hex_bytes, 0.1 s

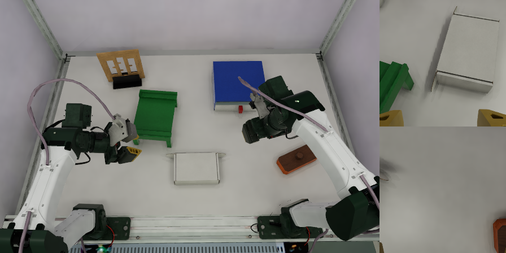R 210 768 415, -12 96 25, 95 4 31, 70. L -166 752 368, 79 57 22, 26 1 -96, 44. Camera 954, -1 87 50, 100 1 0

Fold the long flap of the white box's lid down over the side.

8008008008078018013EF80080080080080080084E
